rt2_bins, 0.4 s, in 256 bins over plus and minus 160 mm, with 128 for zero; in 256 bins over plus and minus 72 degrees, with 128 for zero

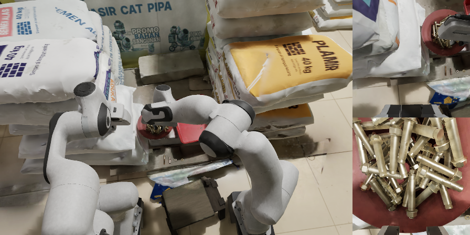R 424 133 195, -28 15 -95, -10 -99 -13, 24. L 302 322 473, 5 0 -100, -3 -100 0, 17. Camera -152 43 1302, 50 -1 -87, -5 -100 -2

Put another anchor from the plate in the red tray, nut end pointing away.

0 123 131 108 128 128 129 174 128 128 128 128 128 128 196
